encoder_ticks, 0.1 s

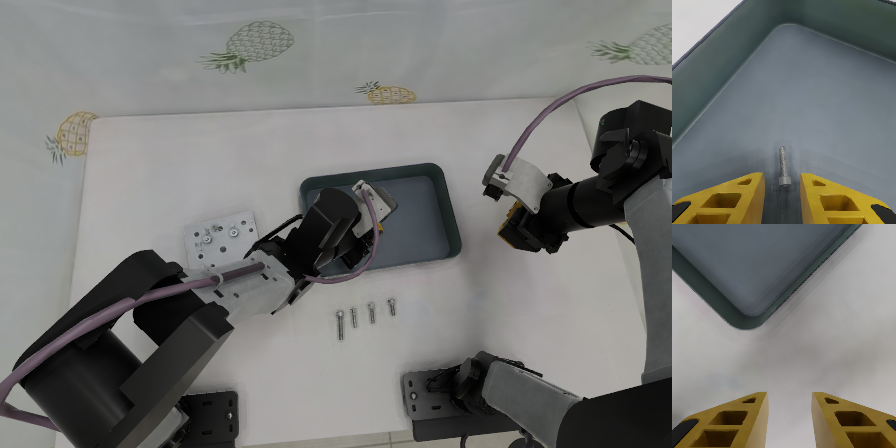R joints -26 80 64 -71 -14 -75, 235 -299 145, 16 21 -97, 77 -64 -1, 21. L joints -46 107 42 26 8 6, 290 -105 38, 44 -65 -62, -83 -56 0, 17. Camera 77 2 702, 30 -7 -95, -9 -99 4
1751,2963,2778,1243,1885,1191,21,1519,3265,2529,2343,2137,2112,17

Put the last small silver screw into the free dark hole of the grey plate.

1751,2963,2778,1243,1885,1191,21,1522,3289,2538,2348,2148,2122,17
